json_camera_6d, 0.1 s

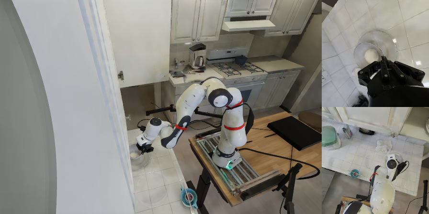R -135 337 1140, -31 73 61, 94 33 8, 5. Camera 1043, 0 -80 -60
{"arm": {"position": [-0.135, 0.337, 1.140], "rotation": [0.145, -0.596, 0.790, 0.940, 0.333, 0.079], "gripper": 0.005}}

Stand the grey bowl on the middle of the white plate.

{"arm": {"position": [-0.138, 0.349, 1.147], "rotation": [0.151, -0.595, 0.789, 0.939, 0.337, 0.074], "gripper": 0.001}}
